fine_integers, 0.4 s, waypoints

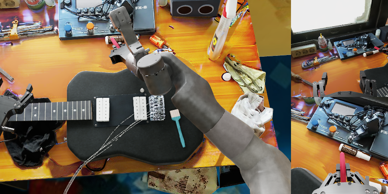R 609 59 103, 65 35 -67, 46 -89 -1, 12. L 463 315 214, 92 -27 -27, -29 -96 -1, 70. Camera 122 15 1041, 33 -2 -94, -7 -100 0
60925,5878,10266,-26259,-6389,-11580,1151,46272,31456,21365,23523,-3543,17852,7040

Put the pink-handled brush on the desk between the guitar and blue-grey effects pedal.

63726,11339,5323,-26547,-7835,-9924,0,46271,31456,21365,23523,-3543,17852,7040
